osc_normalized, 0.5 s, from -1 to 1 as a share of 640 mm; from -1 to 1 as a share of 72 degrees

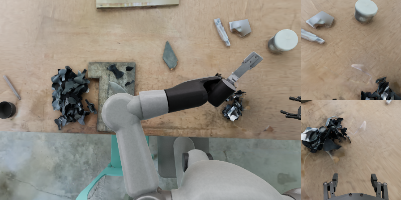R 299 -402 134, 39 58 -71, 82 -57 -3, 69. L 422 -121 135, 32 -46 -83, -69 -72 13, 69. Camera 301 192 855, 4 8 -100, -1 -100 -8

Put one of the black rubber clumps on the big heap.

[0.000, 0.000, 0.000, 0.000, 0.000, 0.000, -1.00, -0.189, -0.058, -0.017, 0.094, 0.118, -0.097, -0.99]
